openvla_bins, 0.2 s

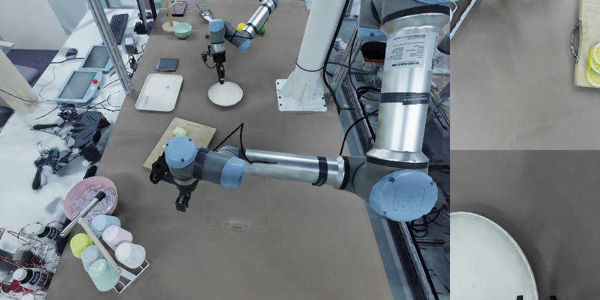R -21 -406 1496, 8 83 56, -20 -54 82, 29. L -120 149 864, -5 48 88, 26 -84 47, 88. Camera 1014, 0 -58 -81

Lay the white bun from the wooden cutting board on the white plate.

128 127 127 128 128 128 204 128 128 128 128 128 128 255
